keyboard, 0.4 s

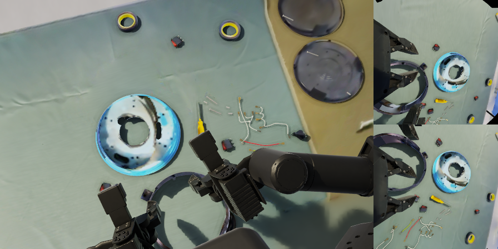R 52 956 190, -22 92 33, 84 0 55, 58. L -116 956 92, -7 89 44, 91 -12 39, 56. Camera 1044, 0 95 31, 100 0 0

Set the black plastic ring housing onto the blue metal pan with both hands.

R> d15 f2 s20 k1 q1 l1 x10 L> d18 f2 s24 k4 q3 j1 x7
